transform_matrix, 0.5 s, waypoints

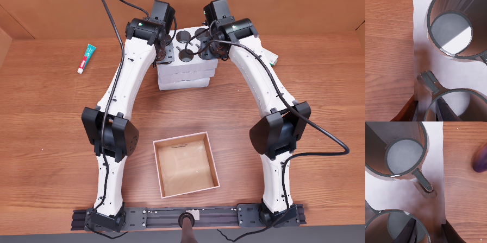R 539 -85 178, 49 4 -87, 10 -99 1, 18. L 519 102 172, 41 4 -91, 10 -99 1, 15. Camera 64 30 795, 33 -1 -94, -2 -100 0
right matrix: 0.865 0.102 0.491 0.539 0.095 -0.995 0.039 -0.085 0.492 0.013 -0.871 0.178; gripper: 0.018
left matrix: 0.908 0.100 0.406 0.519 0.094 -0.995 0.036 0.102 0.407 0.005 -0.913 0.172; gripper: 0.015

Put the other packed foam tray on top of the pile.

right matrix: 0.872 0.117 0.475 0.542 0.103 -0.993 0.056 -0.078 0.478 0.001 -0.878 0.164; gripper: 0.006
left matrix: 0.920 0.099 0.380 0.519 0.093 -0.995 0.034 0.106 0.382 0.004 -0.924 0.160; gripper: 0.008
